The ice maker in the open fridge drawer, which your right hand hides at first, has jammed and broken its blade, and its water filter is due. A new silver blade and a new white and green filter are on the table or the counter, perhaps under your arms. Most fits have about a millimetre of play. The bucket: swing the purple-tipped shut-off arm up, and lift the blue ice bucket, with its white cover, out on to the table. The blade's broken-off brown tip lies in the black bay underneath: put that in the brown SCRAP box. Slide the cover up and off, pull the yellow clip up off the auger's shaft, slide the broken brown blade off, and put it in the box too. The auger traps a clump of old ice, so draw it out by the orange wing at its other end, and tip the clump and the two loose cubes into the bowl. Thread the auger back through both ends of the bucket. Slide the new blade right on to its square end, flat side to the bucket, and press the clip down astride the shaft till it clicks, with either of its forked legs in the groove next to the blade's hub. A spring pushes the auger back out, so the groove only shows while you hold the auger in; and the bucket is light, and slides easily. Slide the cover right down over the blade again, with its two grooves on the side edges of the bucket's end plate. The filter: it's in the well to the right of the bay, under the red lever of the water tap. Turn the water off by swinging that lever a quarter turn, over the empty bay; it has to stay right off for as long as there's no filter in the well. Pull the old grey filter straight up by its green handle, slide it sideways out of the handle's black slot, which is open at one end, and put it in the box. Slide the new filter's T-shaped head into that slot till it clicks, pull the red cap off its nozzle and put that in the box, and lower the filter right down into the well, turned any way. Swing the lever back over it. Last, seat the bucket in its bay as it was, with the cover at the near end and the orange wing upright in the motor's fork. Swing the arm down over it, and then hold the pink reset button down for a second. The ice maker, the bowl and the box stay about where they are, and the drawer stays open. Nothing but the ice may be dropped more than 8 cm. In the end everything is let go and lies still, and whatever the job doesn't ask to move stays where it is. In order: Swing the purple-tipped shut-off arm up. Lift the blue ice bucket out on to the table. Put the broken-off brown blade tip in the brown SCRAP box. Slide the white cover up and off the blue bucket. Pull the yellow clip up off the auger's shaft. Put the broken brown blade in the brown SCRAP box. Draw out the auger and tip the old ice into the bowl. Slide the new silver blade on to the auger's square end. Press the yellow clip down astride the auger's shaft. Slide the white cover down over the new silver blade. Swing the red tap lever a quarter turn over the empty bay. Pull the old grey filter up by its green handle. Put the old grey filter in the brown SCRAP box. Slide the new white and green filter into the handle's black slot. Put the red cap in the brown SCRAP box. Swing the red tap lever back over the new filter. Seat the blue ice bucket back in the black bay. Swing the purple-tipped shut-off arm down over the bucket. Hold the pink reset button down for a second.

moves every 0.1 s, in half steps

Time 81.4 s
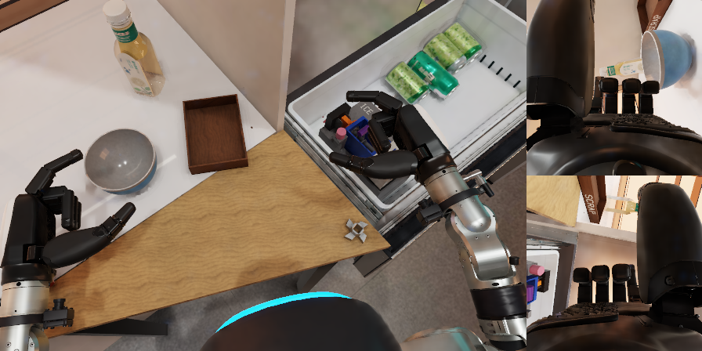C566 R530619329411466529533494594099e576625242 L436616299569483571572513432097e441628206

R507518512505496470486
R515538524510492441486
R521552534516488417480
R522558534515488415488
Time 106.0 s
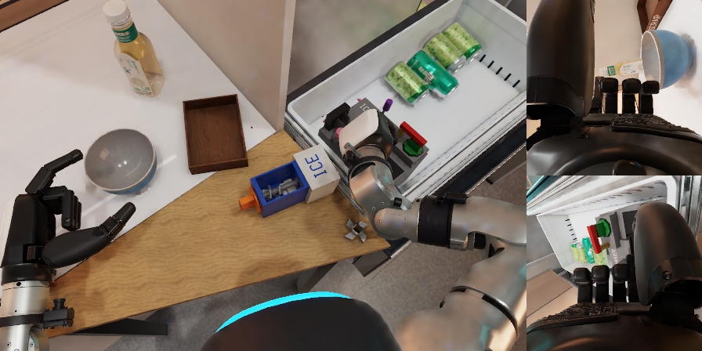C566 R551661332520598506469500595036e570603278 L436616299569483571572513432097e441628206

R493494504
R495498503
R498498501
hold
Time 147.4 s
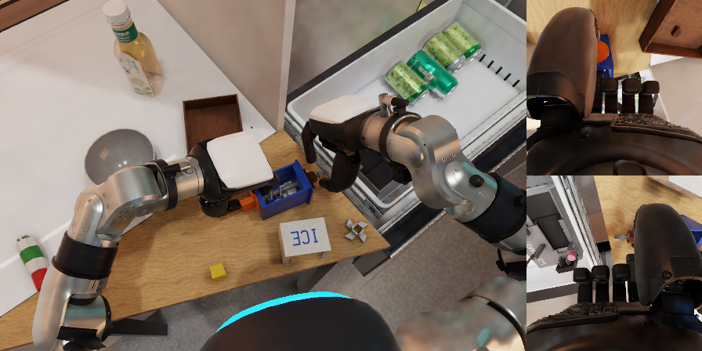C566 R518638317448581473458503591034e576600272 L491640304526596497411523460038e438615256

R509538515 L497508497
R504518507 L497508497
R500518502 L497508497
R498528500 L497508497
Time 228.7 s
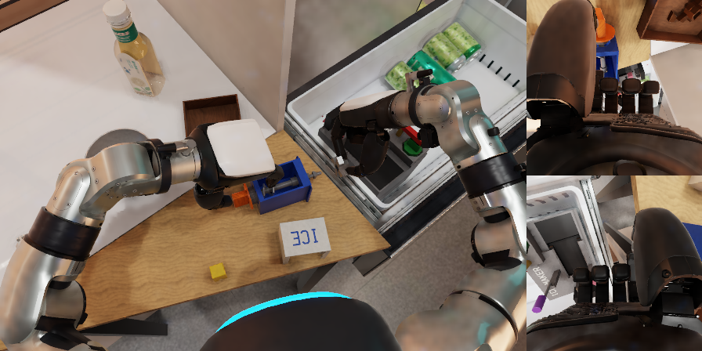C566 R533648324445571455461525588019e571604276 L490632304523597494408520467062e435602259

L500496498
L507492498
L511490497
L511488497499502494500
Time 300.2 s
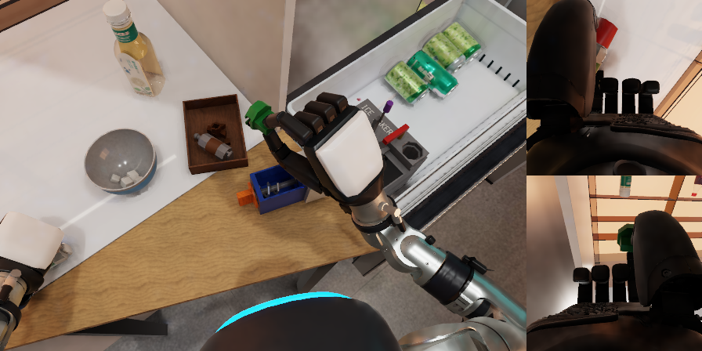C566 R497602315403503525498400502011e574625255 L403650280465593508475499403060e428600207

L513496507502442484500
L514502503500440484500
L513508499500436484500
L510510494498436483500
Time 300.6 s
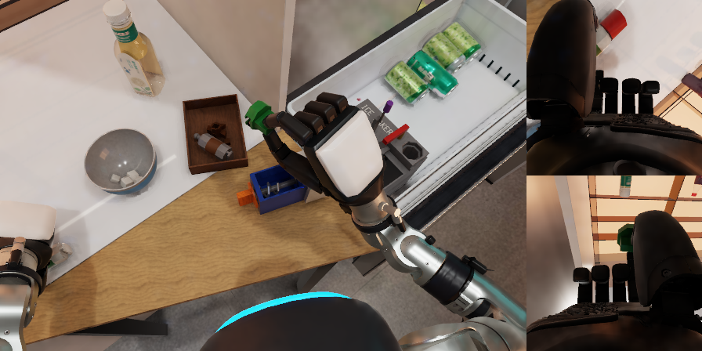C566 R497602315403503525498400502011e574625255 L406647284473596501510504401060e427601213

L509516490496436483494
L506524483494436482494
L505534479491444485490
L499534477490452489493
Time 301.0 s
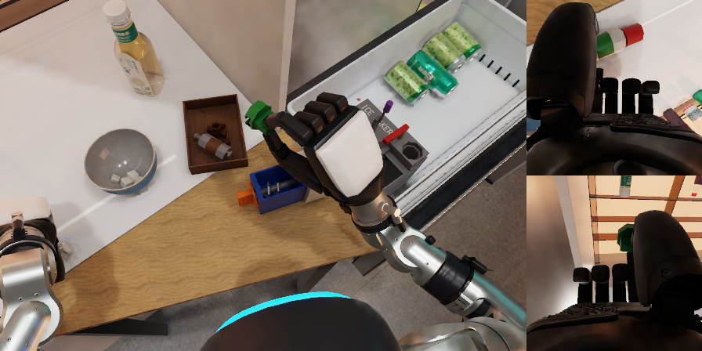C566 R497602315403503525498400502011e574625255 L409649285487599494543500410048e425603223

L492520484492472500500
L486506488497486505500
L487500495498496508472
L489494501501500506472
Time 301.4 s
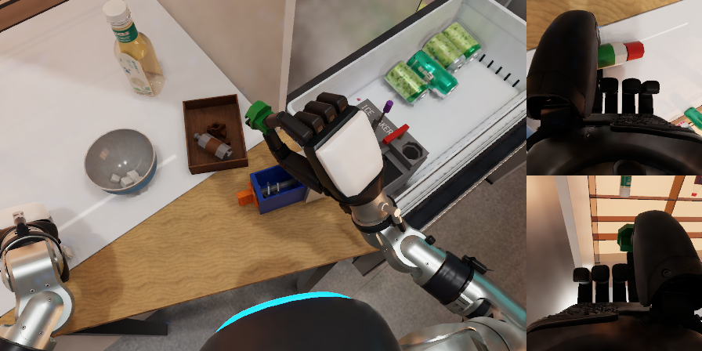C566 R497602315403503525498400502011e574625255 L408652283490599489552496415029e425606226

L491492504502500507491
L491492504502502507491
L493492504502502507491
L495494503
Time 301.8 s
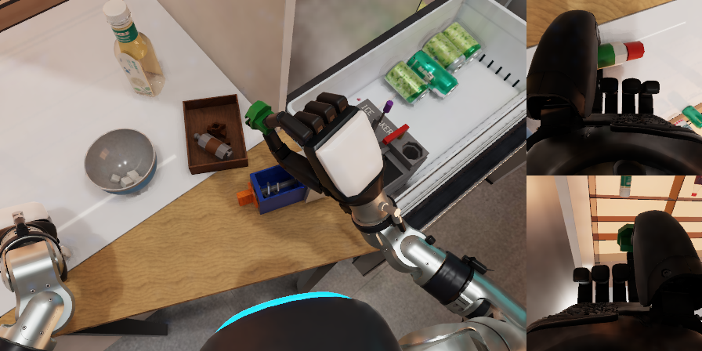C566 R497602315403503525498400502011e574625255 L407651283488599490552497415029e425606226

L497496503
L498496501
hold
hold
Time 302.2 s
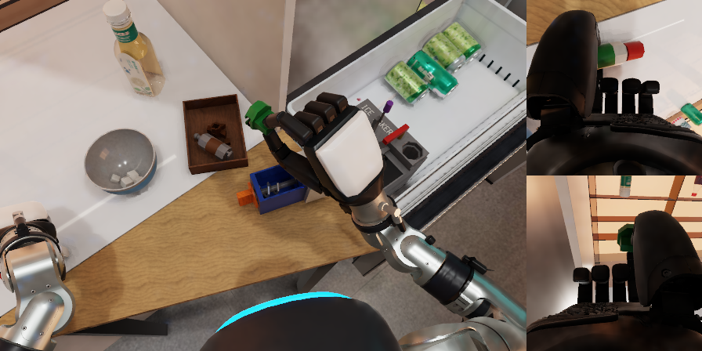C566 R497602315403503525498400502011e574625255 L407651284486599490551498414029e425605226

hold
hold
L502474500
L502448500
L510434509507502498490
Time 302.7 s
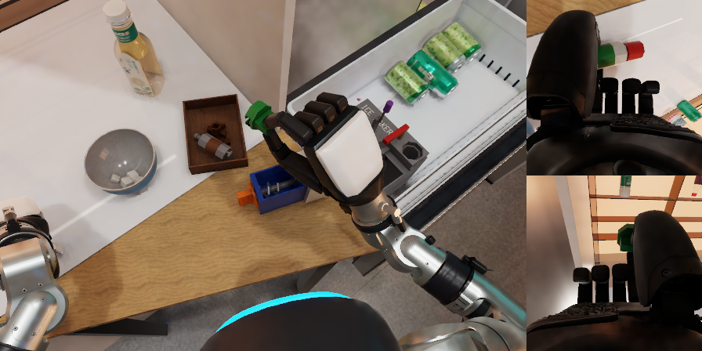C566 R497602315403503525498400502011e574625255 L406646284485598491552500414029e425603226

L520440517516506496490
L541452543539518491490
L556458567561528488490
L574442586576536486490
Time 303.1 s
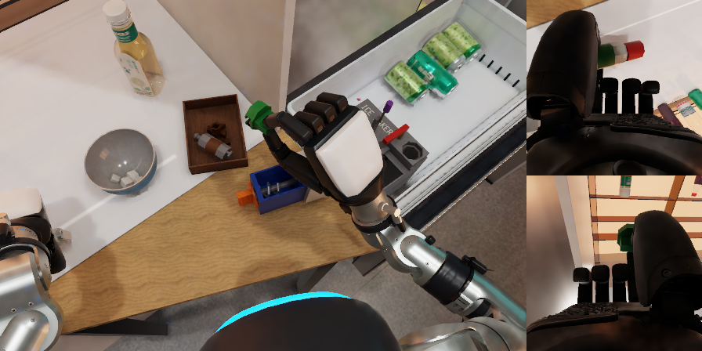C566 R497602315403503525498400502011e574625255 L414640290492599513542515411029e425602221

L579418598583538489490
L583408597576538494490
L587416589567538496490
L595430581557538495490
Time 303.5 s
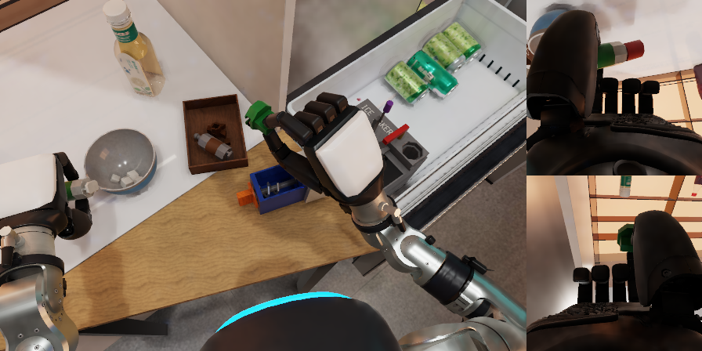C566 R497602315403503525498400502011e574625255 L427626305504583555526552419029e428612218

L604446573553538494490
L611454567551538494490
L615456559551538494490
L621454552553538494490
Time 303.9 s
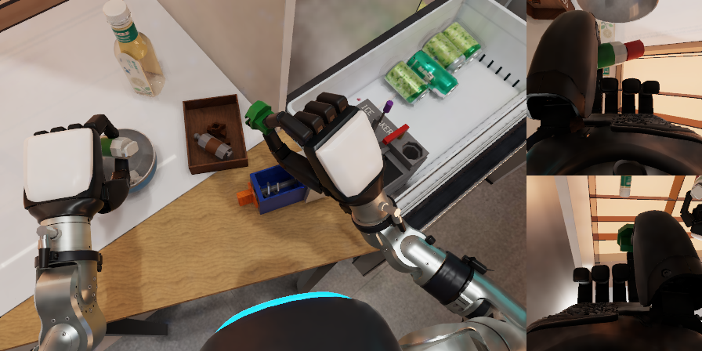C566 R497602315403503525498400502011e574625255 L444616317521561577513576436029e431621223

L624454549553538493490e534558539
L630456542556540491490e538554544
L633454539558542492490
L636454533558548492490
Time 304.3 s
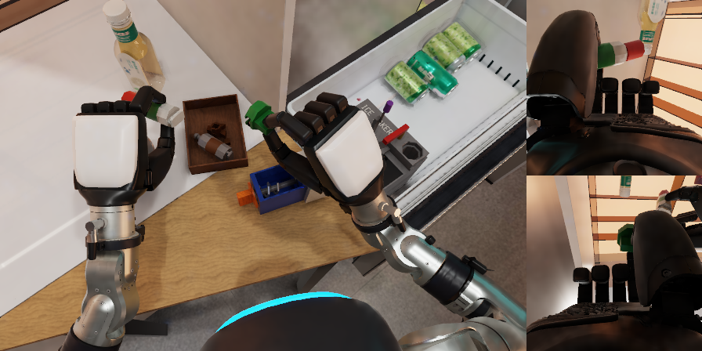C566 R497602315403503525498400502011e574625255 L463607325541530586507593464029e436629231

L641454531560552490490
L601476515537538493490
L560498500516522496490
L527502492503510497490
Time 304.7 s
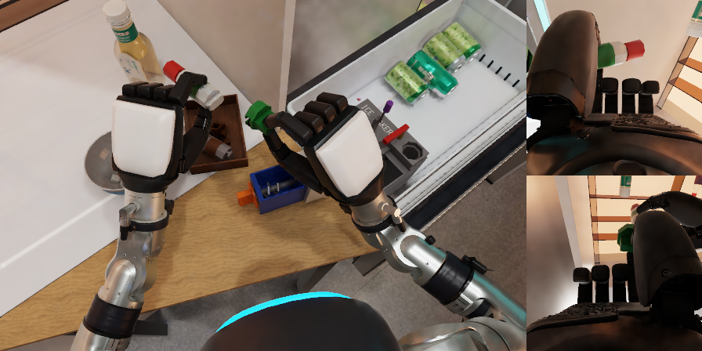C566 R497602315403503525498400502011e574625255 L475604329555511583505599483029e440631239

L520494493501508496490
L522496493501508496490
L522496493501508496490
L518494494501506496490
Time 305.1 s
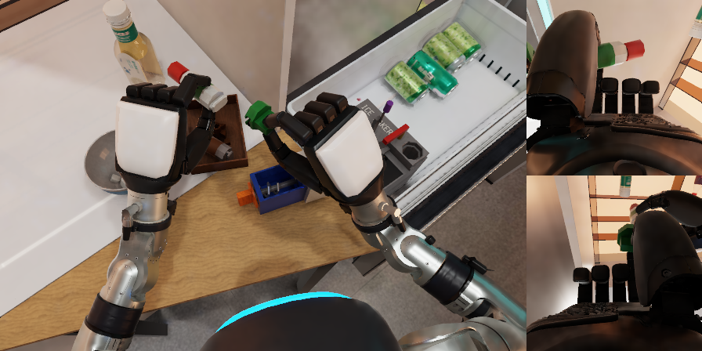C566 R497602315403503525498400502011e574625255 L477604328556511582505598483029e441632239

L511492497
L507494498
hold
hold
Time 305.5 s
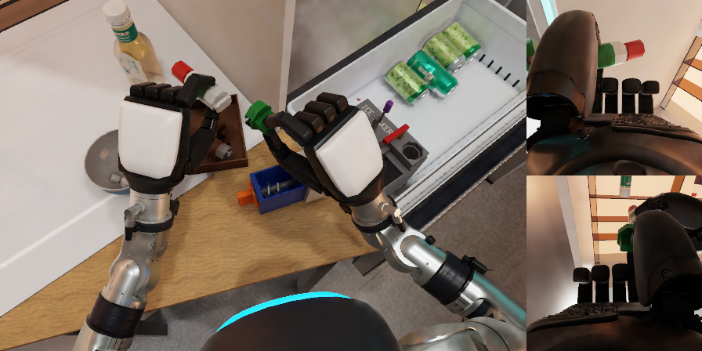C566 R497602315403503525498400502011e574625255 L478604328558510581505599484029e441632239

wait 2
L501502478499500498490
L503506455
L511504447499500498490
L515498454
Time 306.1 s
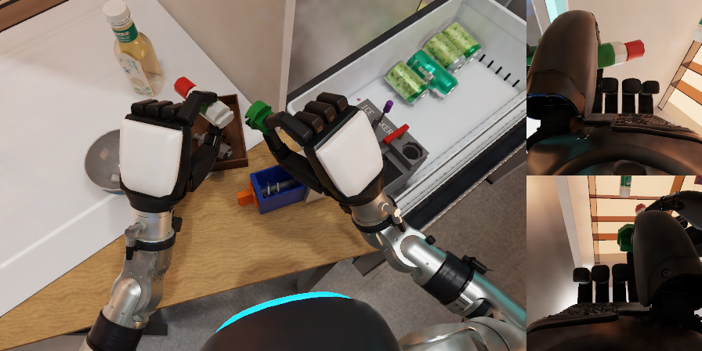C566 R497602315403503525498400502011e574625255 L479605321558510581508598482029e441633233

L523494466
L528496472
L522502485
L512506493
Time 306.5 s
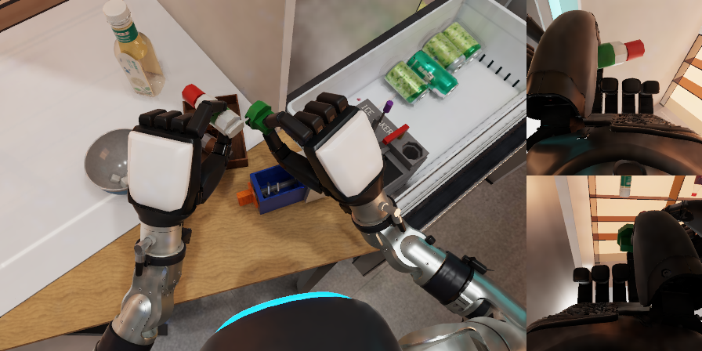C566 R497602315403503525498400502011e574625255 L483603317558508581509598484029e442635231

L502508499
L502508499
L502508499
L502510499
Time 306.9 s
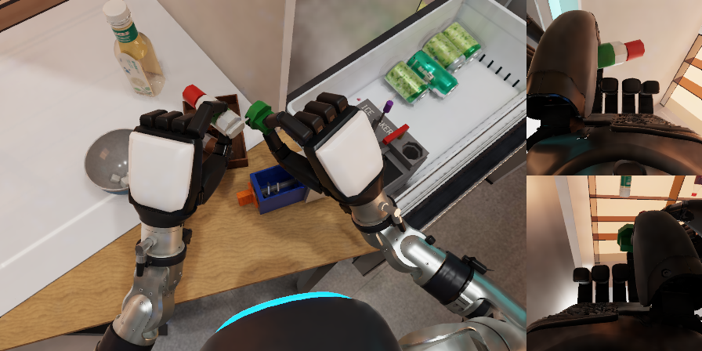C566 R497602315403503525498400502011e574625255 L483603317558509581508598484029e442635231

L502508499
L500504500
L500502500
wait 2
L503500503
L507502506500498500490
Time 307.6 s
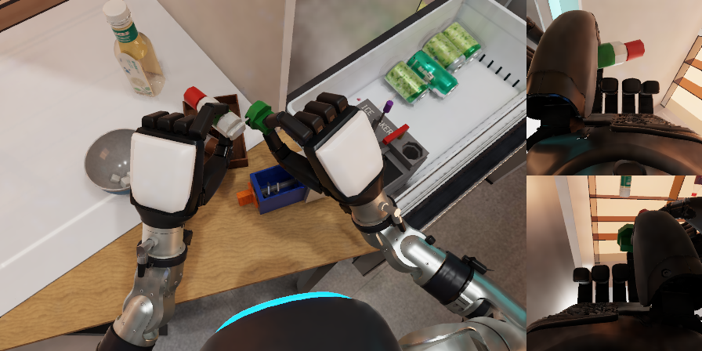C566 R497602315403503525498400502011e574625255 L483604317558510581508598483029e442635231

L508502508
L507502512
L505502512
L508502510
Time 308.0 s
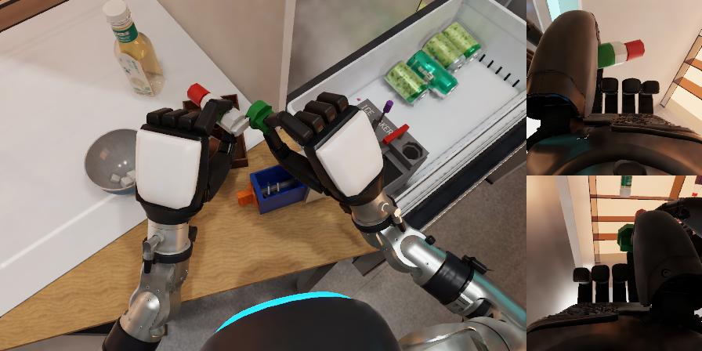C566 R497602315403503526498400502011e574625255 L484604318557509582508598483029e444636232

L510504511
L512502511
L511504507
L505502503
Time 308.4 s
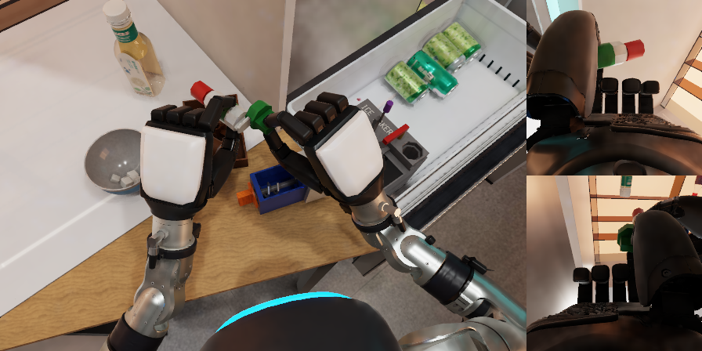C566 R497602315403503526498400502011e574625255 L485604320557510582508598483029e444636234

hold
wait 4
L505500503496506499490
L507502506494512499490
L510502511494512499490
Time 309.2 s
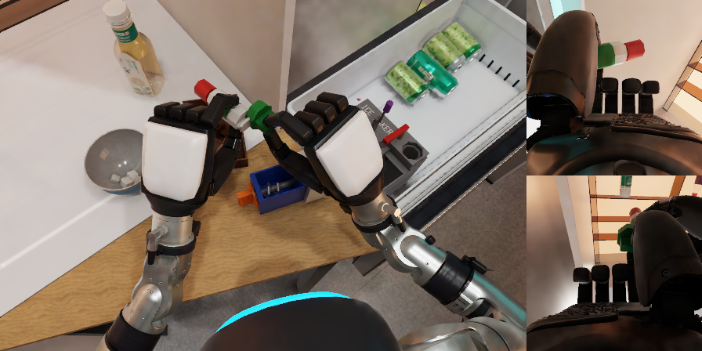C566 R497602315403503526498400502011e574625255 L486604320560511580507598481029e444635235

L509502513496508499490
L511502513
L512502511
L513502514
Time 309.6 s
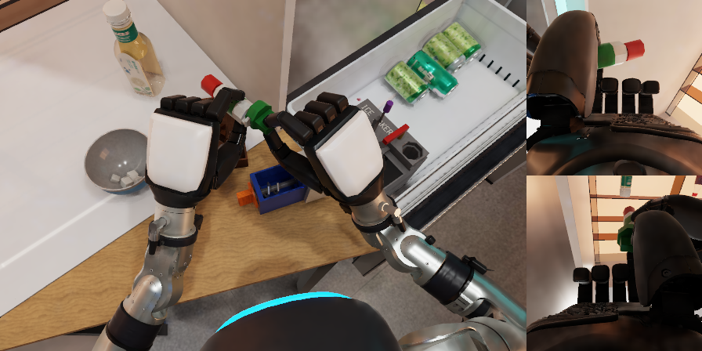C566 R497602315403503526498400502011e574625255 L488604323562512578507598480029e444635238

L513502514
L513502514
L511502513
L508502510
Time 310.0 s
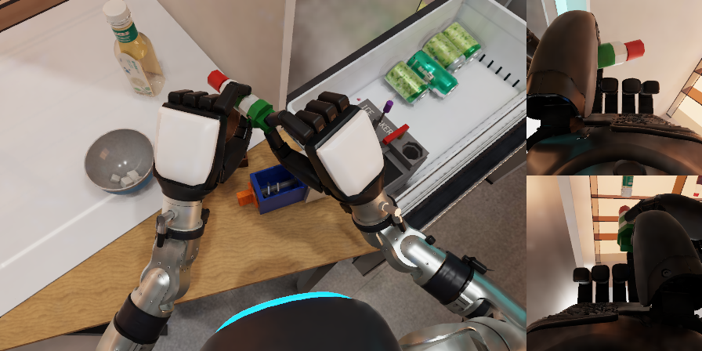C566 R497602316404503526498400502011e574625255 L490605325562512578507598480029e446635240

R497500497 L505502505
R495500495
R496498493
R496498493
R495498495
R497498495
R497498495
R497498495
R497498495
R497498495 L494500499
R497498495 L488500497
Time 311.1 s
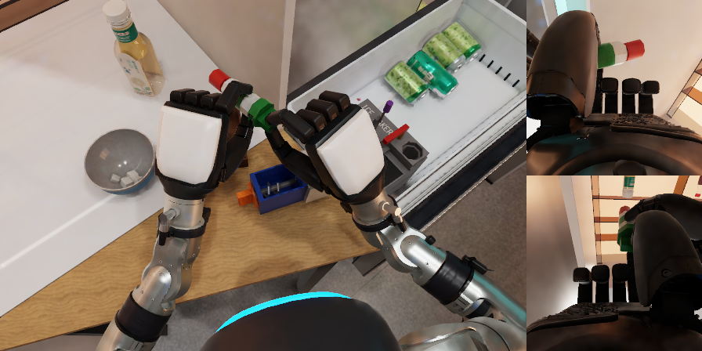C566 R497602316404503527498400503011e574625255 L491605325562512578506598480029e446635241

R497498495 L484500496
R499500498 L480500497
R500500500 L482500498
L485500501
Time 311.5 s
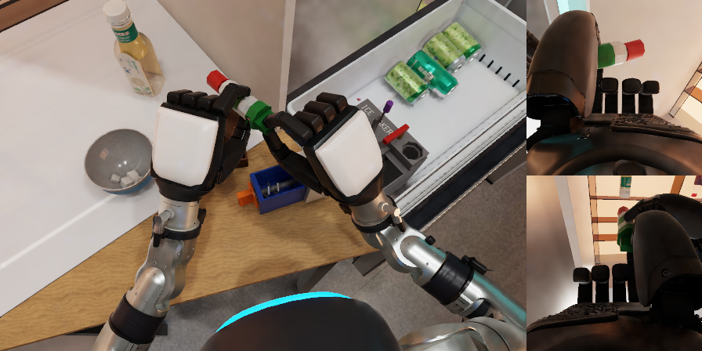C566 R497602315403503525498400503011e574625255 L490605324563512577505598480029e445635240

L487500501
R503498503 L487500503
L487500501
L487500503
R503500503 L489500501
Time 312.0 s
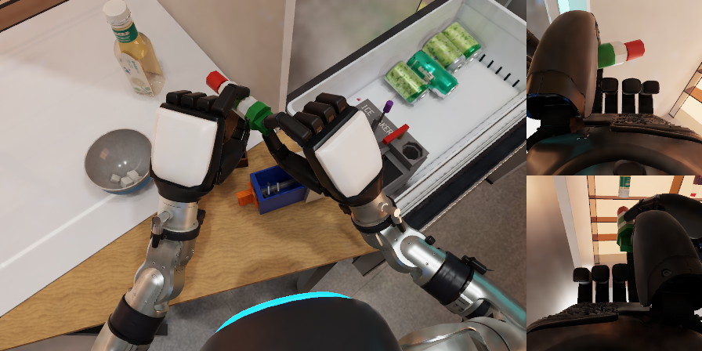C566 R496602315403503525498400503011e574625255 L490605324563512577505598480029e444635239

R503500503 L491500502
R503500503 L491500502
R503500505 L493500504
R503500503 L493500504
R503500503 L496500499
L499500496
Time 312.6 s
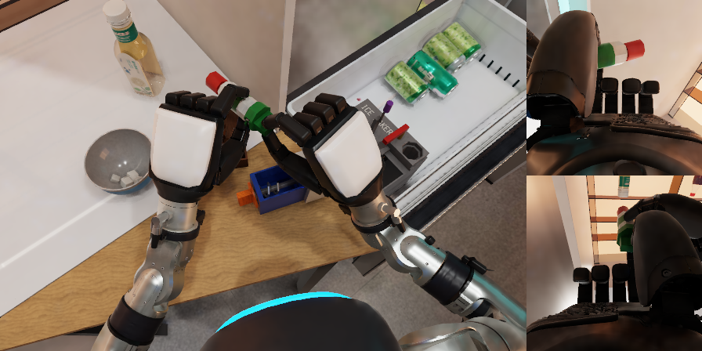C566 R496602315403503524498400503011e574625255 L489605324563512577506598480029e444635239

R503500503 L499500496500496500528
R503500505 L500498498500496500528
R503502505 L502500499500498500516
R500504502 L516498492501504502505
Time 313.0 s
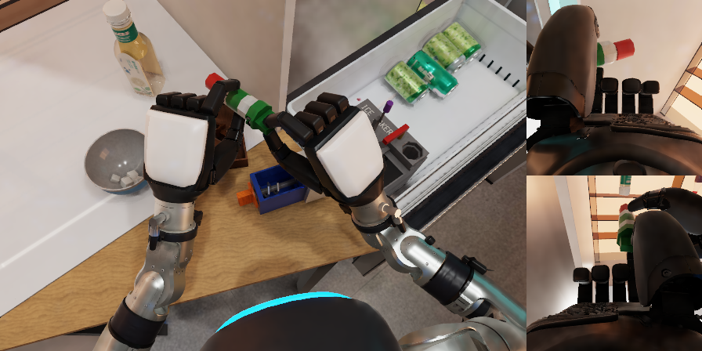C566 R497601315403502525498400502011e574625255 L486605325559512580509597479044e445635239

R500504502 L518500492501506502500
L518500492503506503500
L516500494501506502500
L498502508507504506500
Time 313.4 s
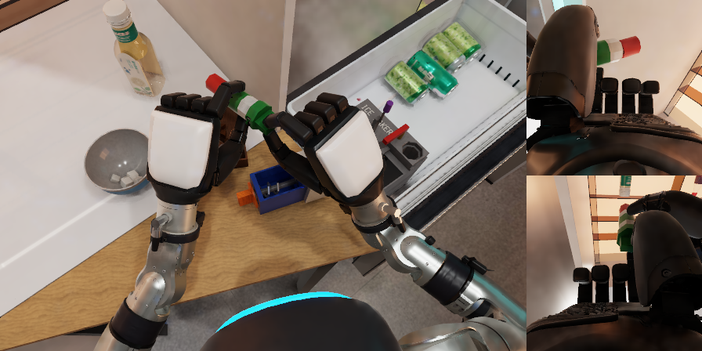C566 R497602315403503525498400502011e574625255 L488604324561511579507598480044e445635239

L478502521510500509500
L465504533512500509500
L458502535511498507500
L460502536506498501500
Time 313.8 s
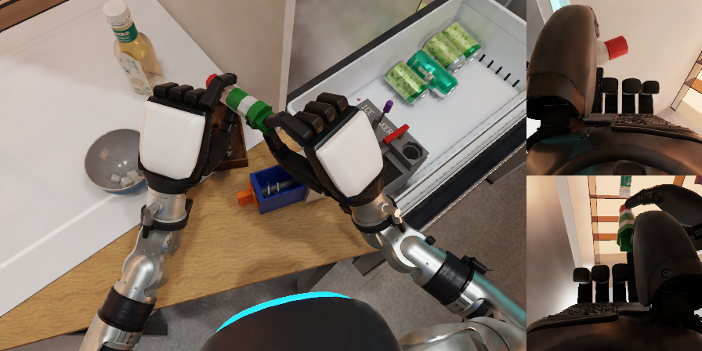C566 R497602315403503525498400502011e574625255 L484606329560510579500599487044e443632242

L465500535
L467500535
L467500535
L473498524
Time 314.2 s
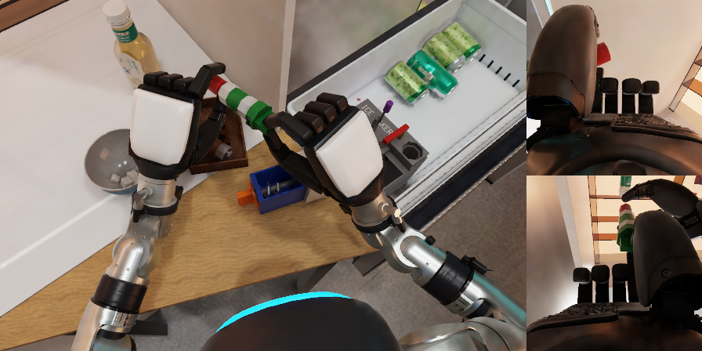C566 R497602315403503525498400502011e574625255 L480607334560510579500599487044e442630245

L483496512
L489492503
L491490504
L491490504
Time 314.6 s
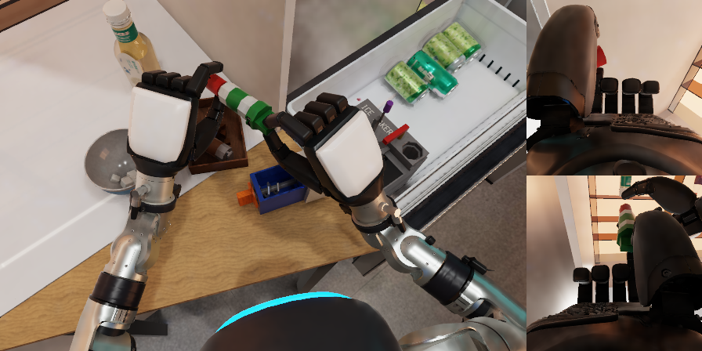C566 R497602315403503525498400502011e574625255 L479607335560511579500599487044e442630246

L491490504
L493490502
L494492501
L496496501
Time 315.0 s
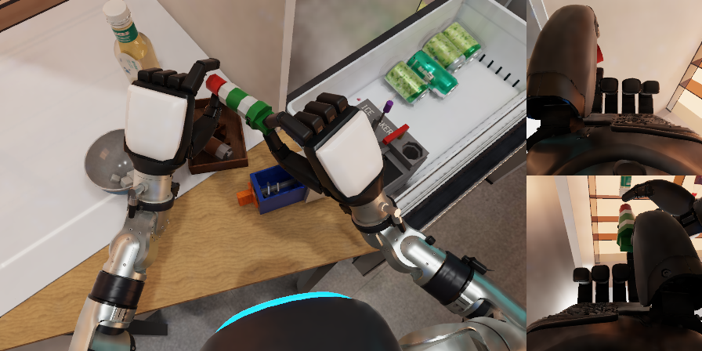C566 R497602315403503525498400502011e574625255 L478606335560510580501599487045e442630246

hold
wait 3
L506502499
L511502499498502500500
L511504499498502500462
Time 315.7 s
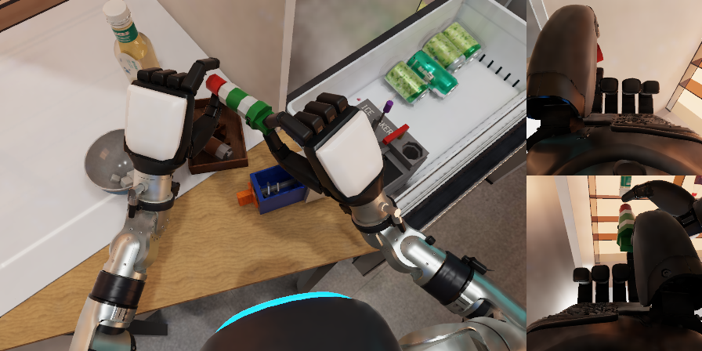C566 R497602315403503525498400502011e574625255 L479606335560509579502599487038e442630246

L509504498498502500462
L506504499500502500483
L504502499500502500492
L504504499500502500492
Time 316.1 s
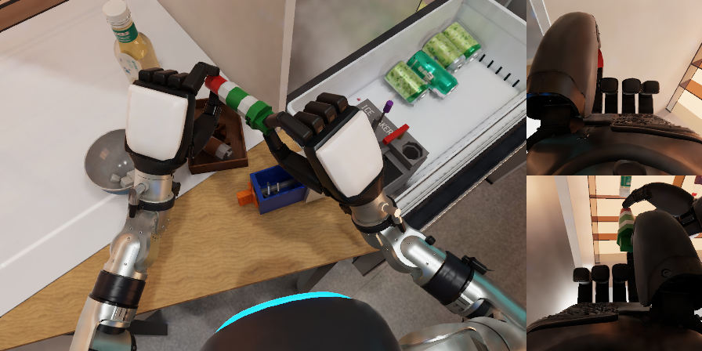C566 R497602315403503525498400502011e574625255 L479606335560509579502599487024e442630246

L504502499500502500492
hold
hold
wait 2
L497500505
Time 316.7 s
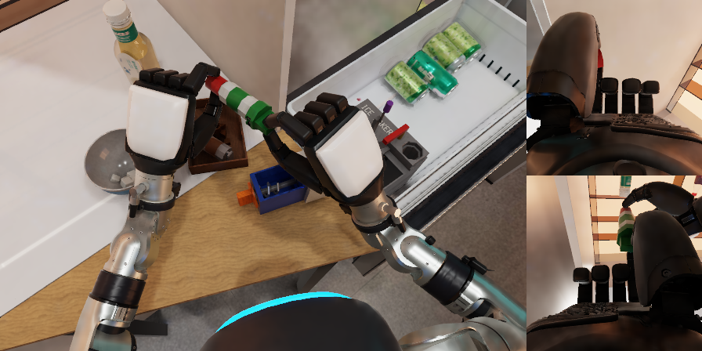C566 R497602315403503525498400502011e574625255 L479606335561509579502599487024e442629247

L488502514
L481504520
L474506522
L470506523
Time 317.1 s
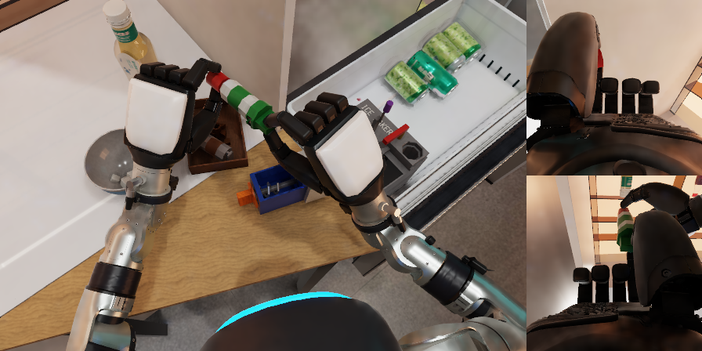C566 R497602316403503526498400502011e574625255 L478606337563509577501599488024e442628249

L464508528498492500490
L475504519
L487504509
L493502502
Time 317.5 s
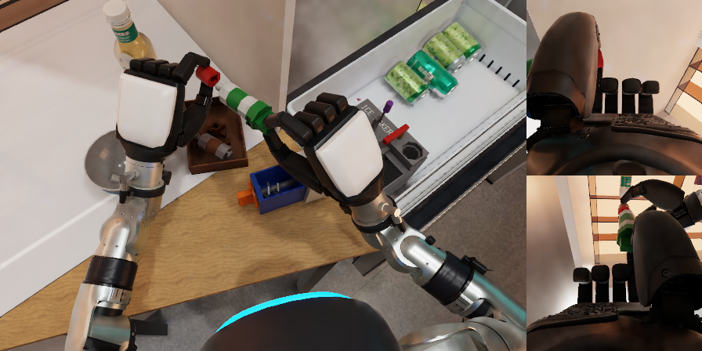C566 R497602315403503525498400502011e574625255 L475607340561509579501599487024e442627251

L493500502
L493500502
L493500502
L496498501
L496498501
L496498501
hold
R523512489496508491493 L482508500491500510490
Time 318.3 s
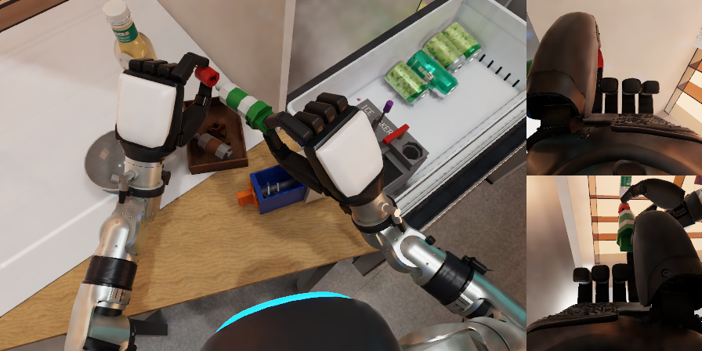C566 R497602315403503525498400502011e574625255 L474607340561510579501599487024e442627251

R546522478492514484493 L467518500485500521490
R581532479490528473493 L471536516471498544490
R598530485491536471493 L492550531459500558490
R609526517491544471493 L500566541450496568490
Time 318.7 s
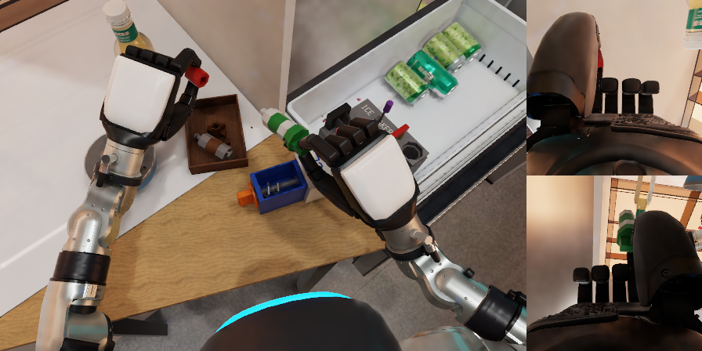C566 R511612312411524540481403515011e582614242 L470612344553539575475592470024e437619252

R609516543493548471493 L499582539445496571490
R603518575488552474493 L495588536445492573490
R601528591480556474493 L490590533445490575490
R591540592465560481493 L489590528446488575490
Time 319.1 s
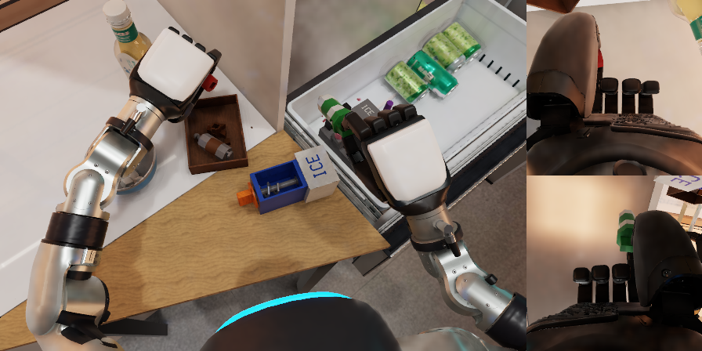C566 R528616325431541560473409531011e583610241 L472622350525577558442560446024e440608261

R584550587454564485493e491526551 L490590524446488575490
R573554563444564494493e488526567 L486592515456488561490
R567554545436562499493 L475594508465488549490
R568542523435558505493 L472564504481490528490
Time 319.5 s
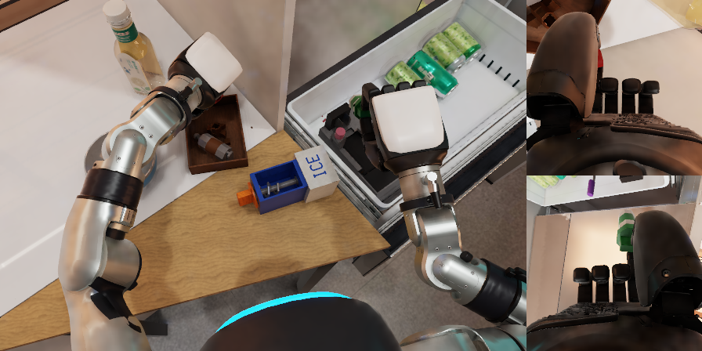C566 R538624337454563562487426566011e581612253 L474635353495592539430525433024e450601270

R574534510434558510493 L479532501490494516490
R589522507437562515493 L481506502496496507490
R600510512442568519493 L491500502
R618508523447574522493 L494500501
